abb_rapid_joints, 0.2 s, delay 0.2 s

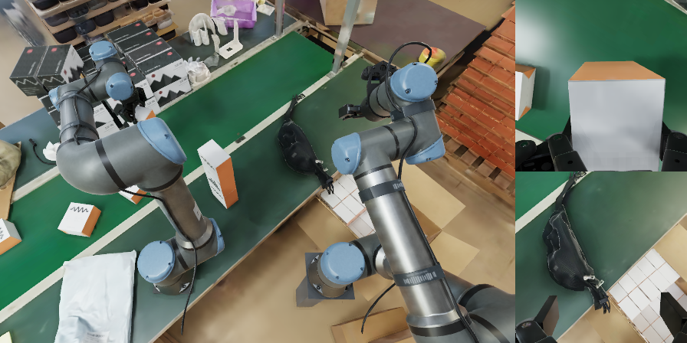R joints -72 -55 -111 -77 83 15, 379 -330 430, 47 2 -88, 2 -100 -1, 88. L joints -60 -103 -92 -75 90 -44, 565 453 221, 0 0 -100, 96 -30 0, 63. Camera -190 -45 1094, 50 2 -87, 1 -100 -2
T_ROB_R: MoveAbsJ [-72.0,-55.0,-110.9,-76.6,83.0,14.8], vmax, fine, tool0;
T_ROB_R: g_MoveTo 87.6;
T_ROB_L: MoveAbsJ [-60.0,-103.5,-91.7,-75.2,90.3,-43.5], vmax, fine, tool0;
T_ROB_L: g_MoveTo 63.0;

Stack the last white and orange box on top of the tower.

T_ROB_L: MoveAbsJ [-64.4,-91.3,-91.9,-86.9,90.2,-36.2], vmax, fine, tool0;
T_ROB_L: g_MoveTo 22.5;
